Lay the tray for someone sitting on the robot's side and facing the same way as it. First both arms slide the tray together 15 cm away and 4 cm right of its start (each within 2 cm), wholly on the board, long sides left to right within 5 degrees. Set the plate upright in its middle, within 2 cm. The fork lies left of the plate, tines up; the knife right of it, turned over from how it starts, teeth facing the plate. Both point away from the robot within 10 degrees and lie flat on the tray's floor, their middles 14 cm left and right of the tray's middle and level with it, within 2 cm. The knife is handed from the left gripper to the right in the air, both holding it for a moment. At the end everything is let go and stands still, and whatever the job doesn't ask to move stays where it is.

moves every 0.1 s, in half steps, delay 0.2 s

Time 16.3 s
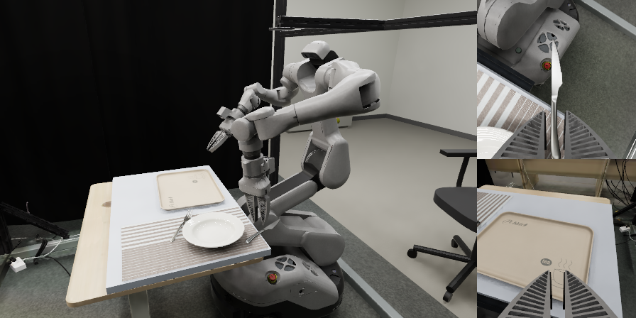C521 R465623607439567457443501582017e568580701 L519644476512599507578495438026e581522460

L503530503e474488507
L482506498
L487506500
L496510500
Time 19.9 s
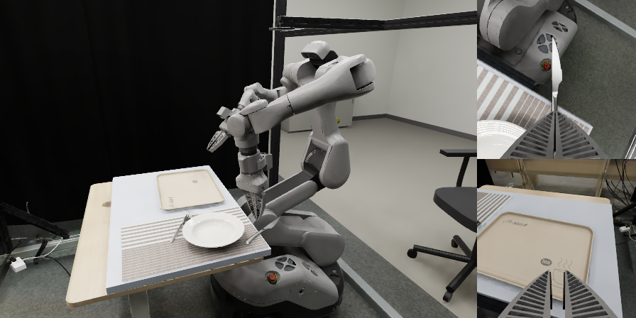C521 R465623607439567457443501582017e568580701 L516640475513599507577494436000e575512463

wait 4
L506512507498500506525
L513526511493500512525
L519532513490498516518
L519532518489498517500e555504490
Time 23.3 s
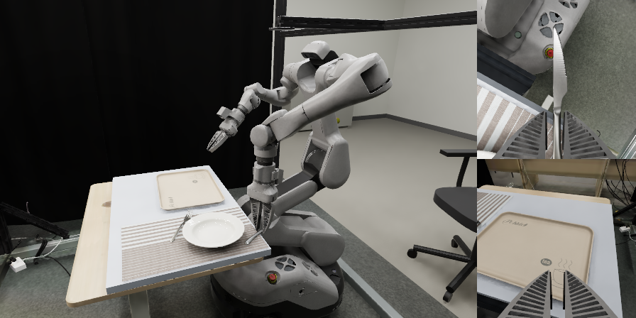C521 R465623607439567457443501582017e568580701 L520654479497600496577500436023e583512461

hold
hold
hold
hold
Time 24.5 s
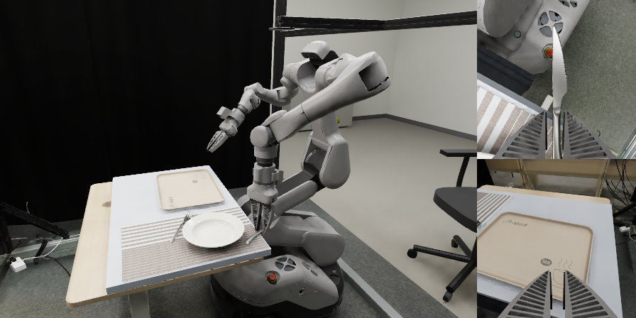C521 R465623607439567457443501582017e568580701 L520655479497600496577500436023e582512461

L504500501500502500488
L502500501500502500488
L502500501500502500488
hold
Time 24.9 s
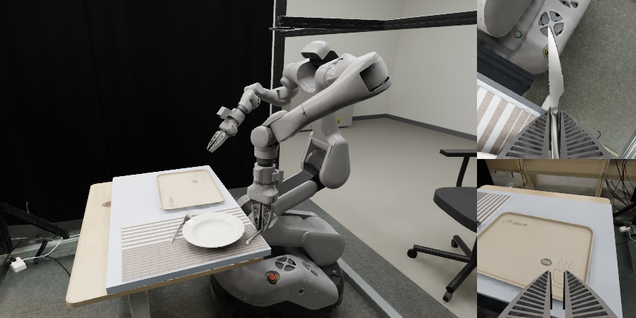C521 R465623607439567457443501582017e568580701 L520655479497600496577500437012e583512461

hold
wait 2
L498482499
L498462499
L489442500503496499490
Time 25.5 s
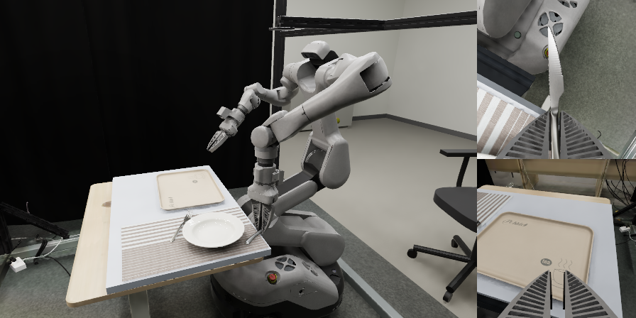C521 R465623607439567457443501582017e568580701 L521655479497600496577500436012e583512461

L481432499505492498490
L474442495505490498490
L475458493503490497490e476464514
L485478494501494498490e476472513
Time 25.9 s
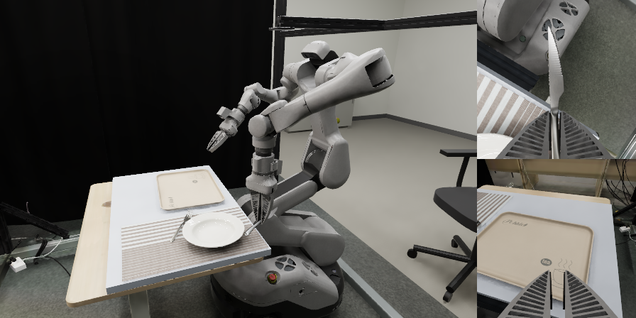C521 R465623607439567457443501582017e568580701 L519645479499600499579501439012e586508462

L488488493
L494496498
L496498499
L496498500
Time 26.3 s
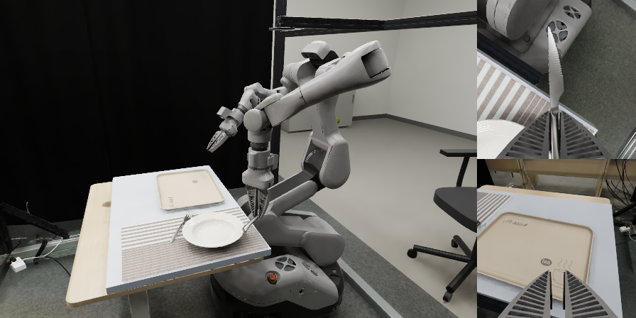C521 R465623607439567457443501582017e568580701 L517641479500600500581500441012e583504463

hold
hold
hold
hold
R502498494493500495519 L491494507505490498490
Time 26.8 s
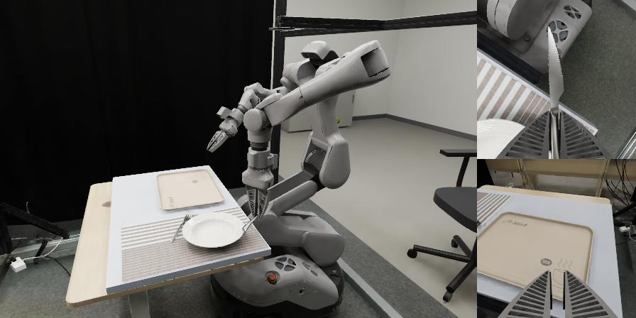C521 R465623607439567457443501582017e568581701 L517641479500600500581500441012e583504463

R504496489486500493519 L484488515508482495490
R506492485474500488511 L477480523512468491490
R509492482465500485500 L473474533513458488490
R509494480458502480500 L465468536516452485490e453482519
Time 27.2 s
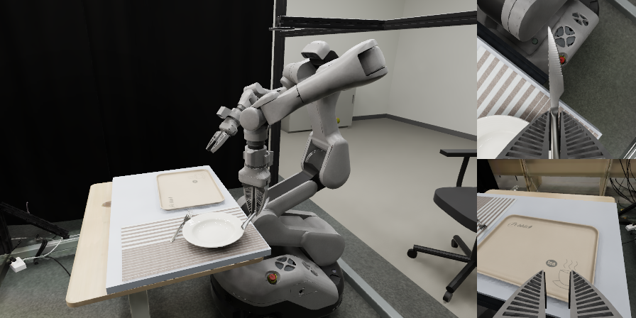C521 R465622606442566453442506581034e569581701 L515639481501600504585502447012e581503464

R511494476453502476500 L464466540519448483490
R512492474451502476500 L458464540518446485490
R512492473451502476500 L461466541518446485490
R515492469449502475500 L463466542521446484490
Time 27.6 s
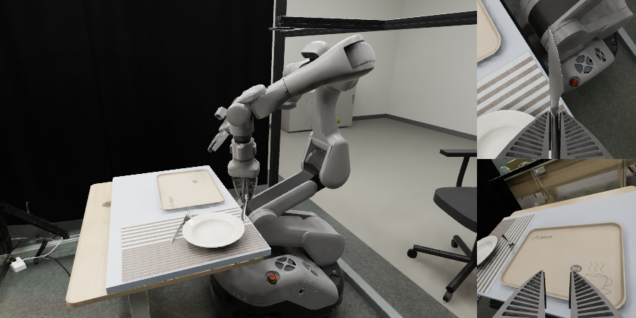C521 R468620599451555433445540573035e577585697 L506631491506598521599498483012e572501467

R511488470449502475500 L461466543521446484490
R508486471449502475500 L461468548521446482490e469494516
R508486471451502478500 L460468551522446480490e469496516
R508486471451502478500 L454470556523450479490
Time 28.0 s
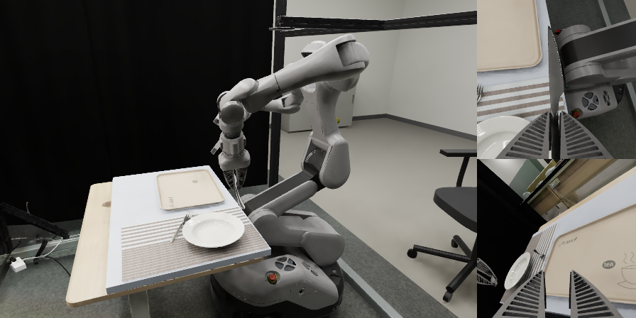C521 R472618592460536416455572553035e581589692 L498623502504592539597487521012e567500469

R508486471449502477500 L455472564525450477490
R506486472449502477500 L457478571527452474490
R506486472449502475500 L457480576527454472490
R506484472451500476500 L455484582531458469490
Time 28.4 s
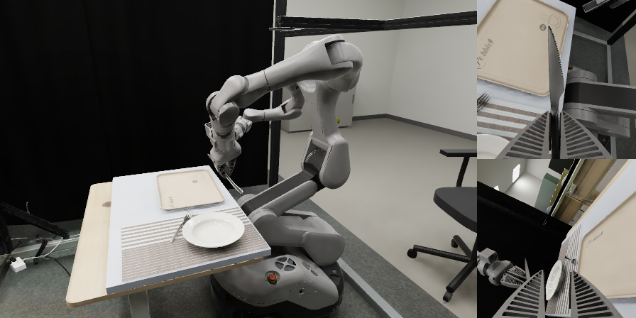C521 R475615585464511408469592523035e583595685 L488615515500583556580466550012e561501473

R508484471451500478500 L456486586533460467490
R507486470451500478500 L456488590533462467490e459552513
R507486470451502478500 L458490591533462469490e468556505
R505486476458502480500 L462496591536460466490
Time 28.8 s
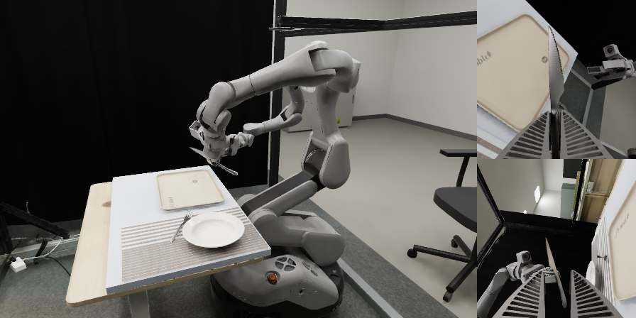C521 R478612579464485408485598490035e583601676 L477609532495568573553440559012e551506477

R505488481464500482500 L459494587534460466490
R502492488474500488500 L462490580530466471490
R501494492482500491500 L470492570526470475490e498546493
R500496496491500497500 L477496551519478483490e504538489
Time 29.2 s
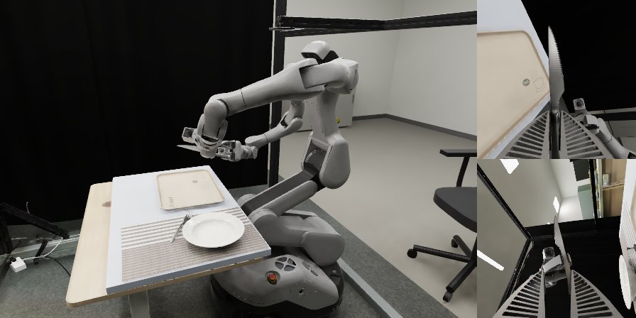C521 R480611574460467414497594465035e582605667 L468605549487552584525419554012e547515478

L489504534514484486490
L496502518507492492490
L496500505
hold
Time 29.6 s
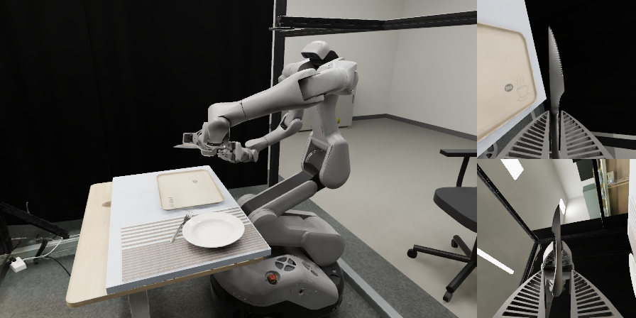C521 R479609573459461417499591458035e582606664 L463604561478542588504410543012e546522477

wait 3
R495494485
R489488472501500498500
R483480466
R479478465
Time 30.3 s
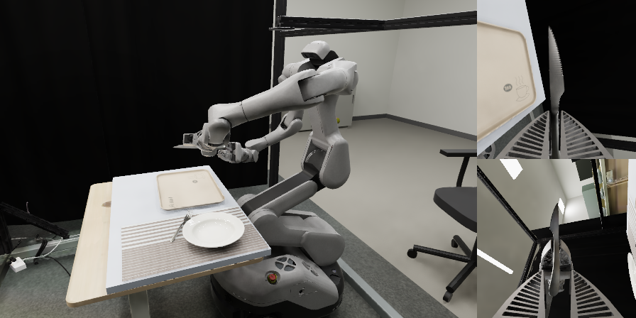C521 R479610571459462417500591458035e581607663 L463604561478541588503410543012e546522477

R479480469
R481480476
R487486489
R494492498
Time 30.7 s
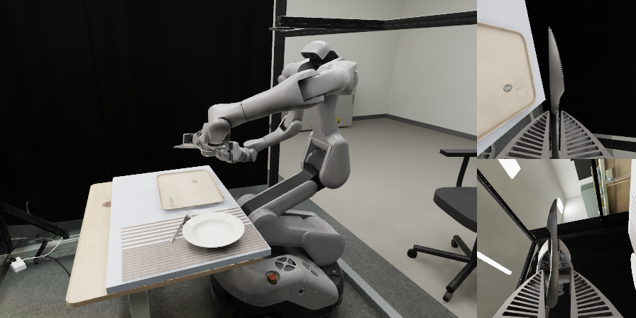C521 R476607564459462417501591459035e580608660 L463604561478541588503410543012e546522477

R497496503
R497496503
R497498503
R497498503
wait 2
R498500499498500499494
R500500500500500500494
R500500500500500500488
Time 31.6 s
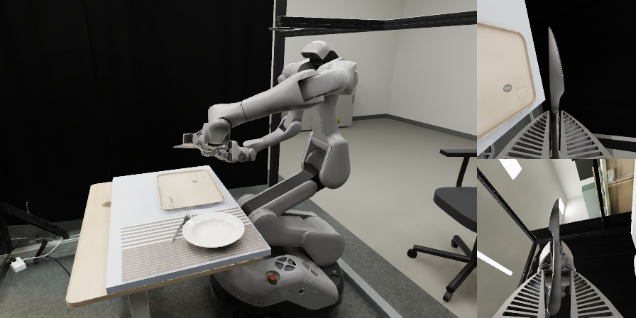C521 R475606563459462417500591458035e580608659 L463604561478541588503410543012e546522477

R500498500500500500488
R499500502500502500488
R499502502500500500491
R500504500500500500492
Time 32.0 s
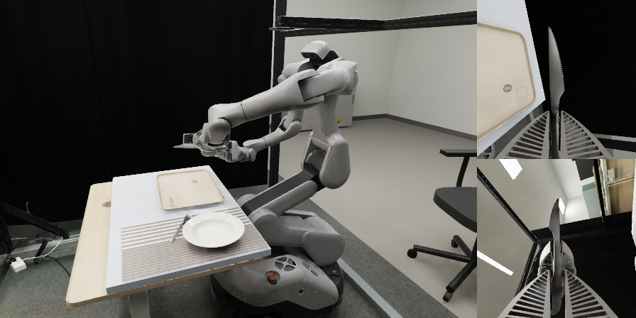C521 R475605563459461417500591458016e580608659 L463604561478541588503410543012e546522477

R500502500500500500495
R500502500500500500495
R500502500500500500504
hold
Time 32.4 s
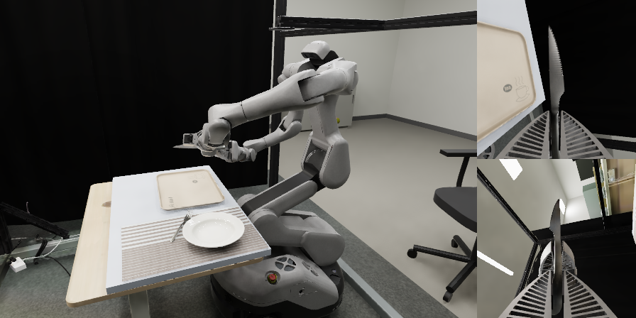C521 R475605563459461418500590457014e580608659 L463604561478541588503410543012e546522477

hold
hold
L500500500500500500514
L500500500500500500513
L500500500500500500512
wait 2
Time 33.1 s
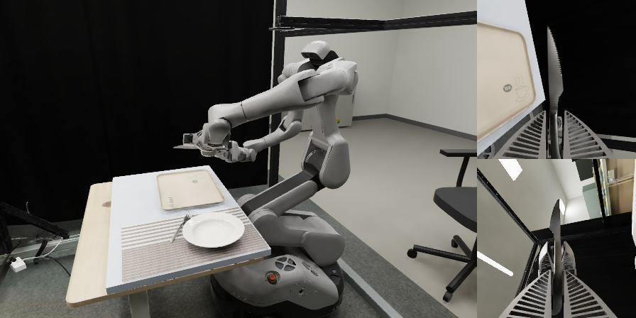C521 R475606564459461418501590457014e580608659 L463604561478541588503410543022e546522477

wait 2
L506490479
L511480459
R493506506510500502500 L525482426500496500500
R489512513519500505500 L533486404501490498500
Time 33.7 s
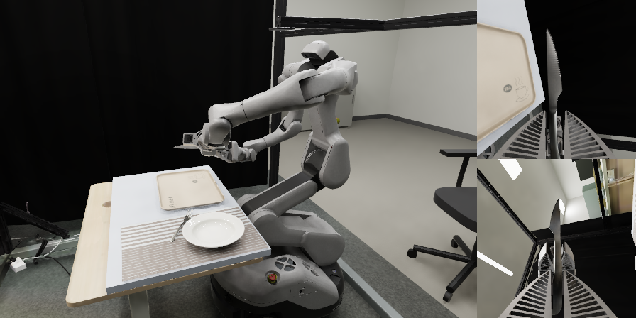C521 R475606563459461418500590457014e580608659 L463603559478541589504410543023e548522476

R481520527535502509500 L548506388503482497500
R479526535545502510500 L557526380503474497500
R476530542553502513500 L560538377503470497500e624530441
R476536542557502514500 L559540375503468497500e621532455
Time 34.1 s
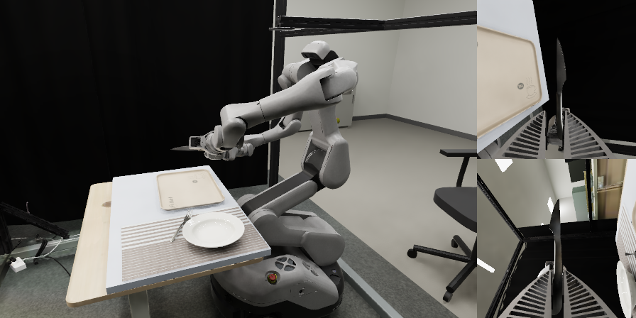C521 R473608565460472413497595470014e579607663 L468600543472540587501409542023e557520469

R475538544558502515500 L564548377505468493500
R475536544558500515500 L562546378505468493500
R473534543559500513500 L557542378504470495500
R473534543559500513500 L559544381503470497500
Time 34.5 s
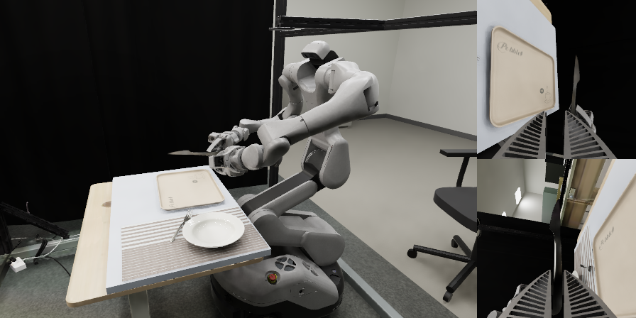C521 R466616575459508409485598515014e577602676 L481608516453538580489408538023e582525460

R473534543558500515500 L559548381503470497500
R473532543560500516500 L559554381504470495500
R471532545560500516500 L558560383504470495500
R467526543558500517500 L559564385504470495500
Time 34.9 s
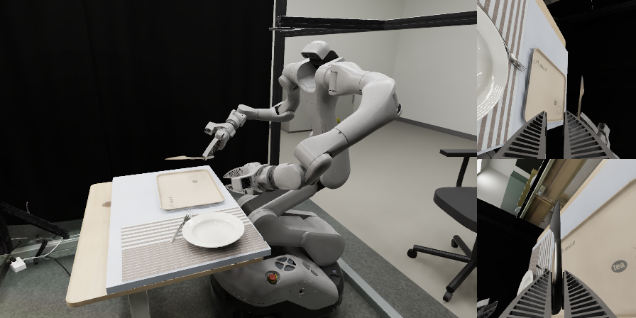C521 R460625584456541420477581554014e570597685 L491616493439537570481407532023e595528458

R468526541558500517500 L549556384501472498500
R470528540560500518500 L539546382500472500500
R465524543560500518500 L545556401501476496500
R460522545561500518500 L548560415504478495500
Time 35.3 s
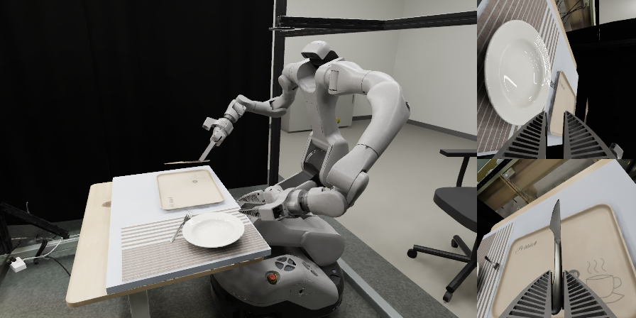C521 R454633594449565443471549582014e559593690 L502627470427536557473407525023e598532458

R459526542555500518500 L535546440503484497500
R458528538549500518500 L530540460501490496500
R468536522528502510500e423420536 L515522482
R464530529514504509500e467460520 L508514496
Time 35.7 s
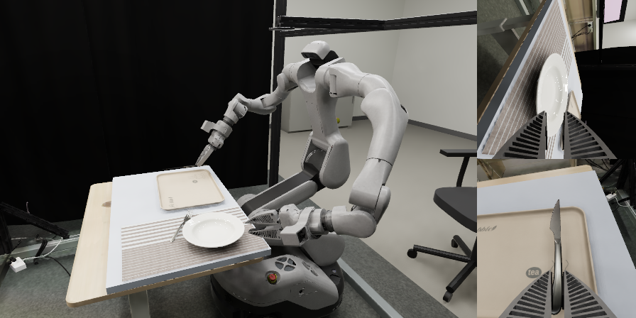C521 R450642601443577472467510594014e545588691 L509635454420536547469407519023e594537459

R477530515504502506500 L501506503
R497536503 L502504501
R504530501
R504520501 L501502503
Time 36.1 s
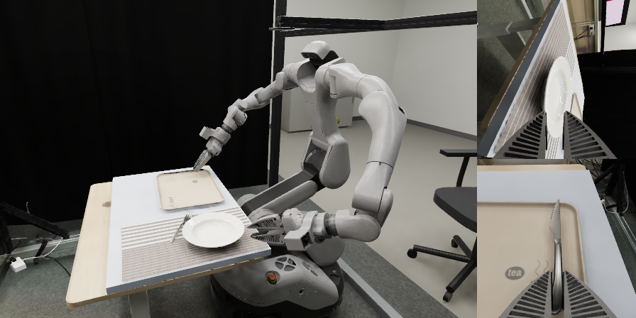C521 R445649604439576479468500595014e538581694 L510637452419537546468407518023e592539459

R504514501
R504514501
R503510503
R503506503
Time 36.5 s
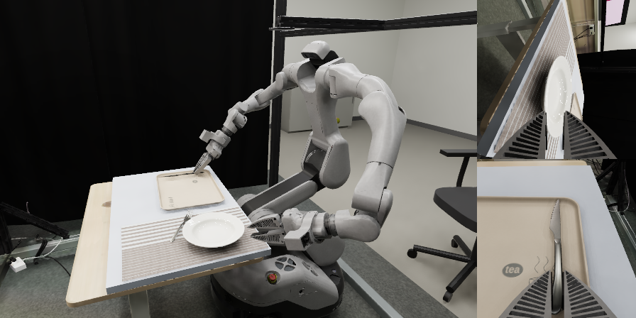C521 R446652604439577479468500595014e539582694 L510637453419537546468407518023e592539459

R503504503
R501504503
R501504503
R501504503
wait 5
R500500500500500500515 L493518506
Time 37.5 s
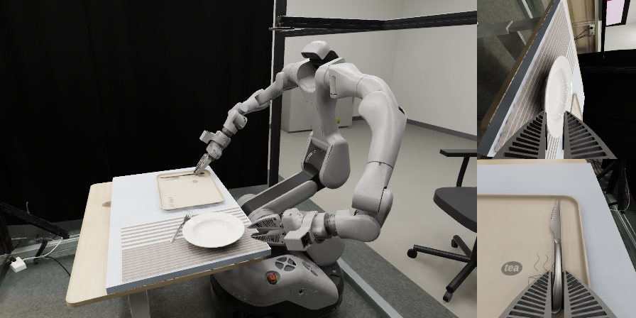C521 R446653604439577479468500595014e539583694 L510638453419537546468407518023e592540459

R500500500500500500515 L485536512498502499500
R506478502500500500511 L481542517
R509456503 L478534520
R522426510 L477524517
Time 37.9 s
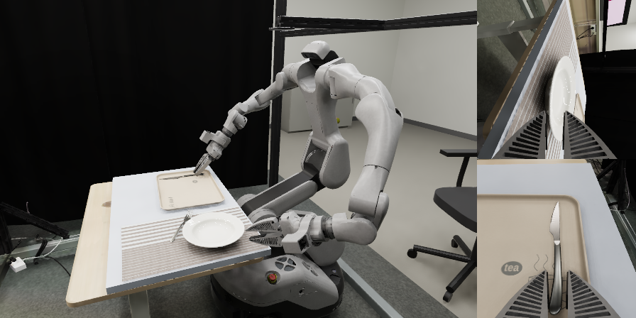C521 R446652605439577480468500595026e539582694 L508641454420537546468407519023e590542459

R536410518 L476518514
R552420527 L474510514
R562438535e535422545 L476506514502500501500
R570478530503498492500e545458529 L475504516
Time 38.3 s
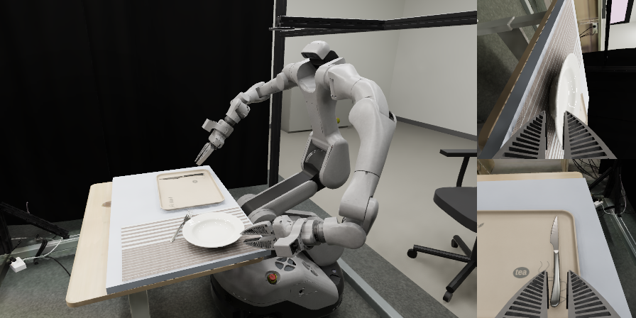C521 R449635607438575479469501595027e538572700 L504646457420538546467407519023e586545460

R568504525503498491500 L475506516
R544512514503498492500 L476506514
R528518504502498494500 L476506514
R509506499 L484504509
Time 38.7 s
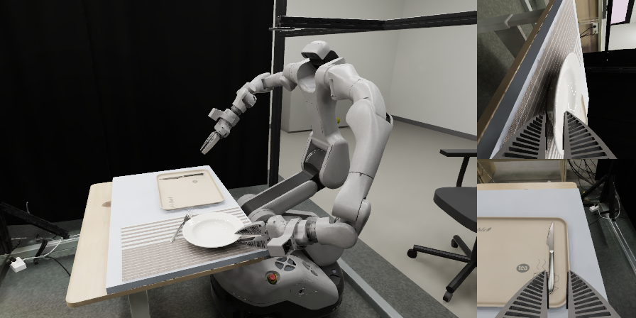C521 R457626612438575479469500595027e543561706 L500647459420537547467407518023e584546460

R503498497 L492500505
L497498501e507496498
hold
L506506502
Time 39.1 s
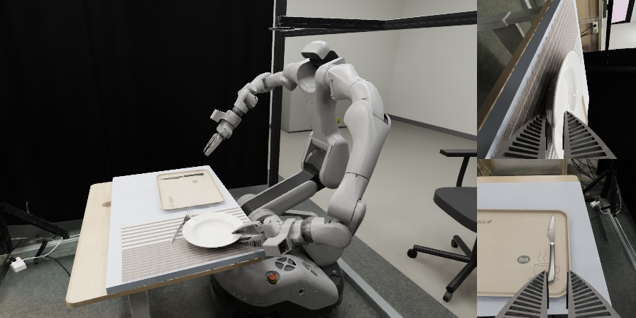C521 R459628612439577480468500595027e544561706 L497647460420537547468407518023e583546461

L503504503
L500500504
hold
hold
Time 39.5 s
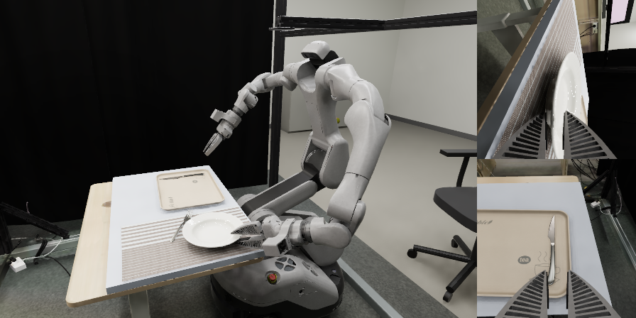C521 R459628612439576479468500595027e544561706 L497648460420537547468407518023e583546460

hold
hold
hold
hold
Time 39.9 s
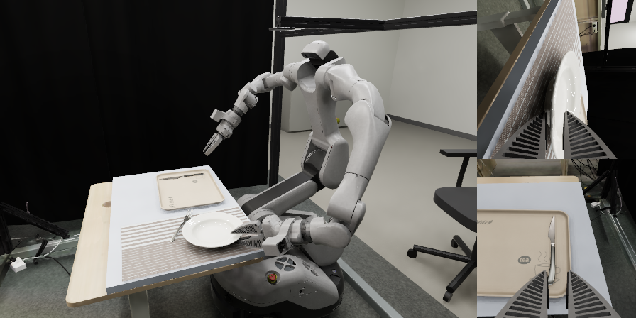C521 R459628612439576479468500595027e544561706 L497648461420537547468407518023e583546460

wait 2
L500500500498500499476
L500500500498500499476
L497496497499498502493
L497500497500500500494
L499500497500500500494
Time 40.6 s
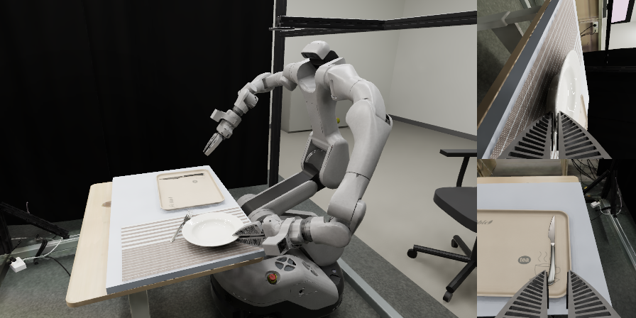C521 R459628612439576479468500595027e544561706 L497648461420537547467407518006e584546460

L500500500500500500494
L499486504
L497472503
L492454504
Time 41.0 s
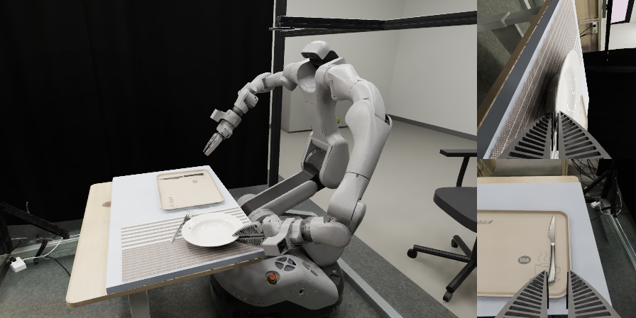C521 R459628612439576479468500595027e544561706 L497647461420537547467407518006e584545460

L488440504
L486444503
L489454502
L493472502
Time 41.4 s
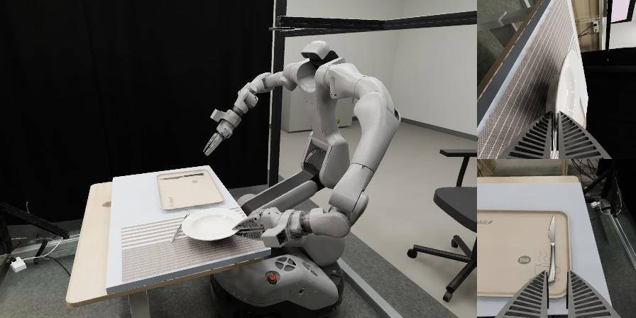C521 R459628612439576479468500595027e544561706 L497641462420539546466408519006e590539459

L496484500
L497492501
L497494501
L497492501
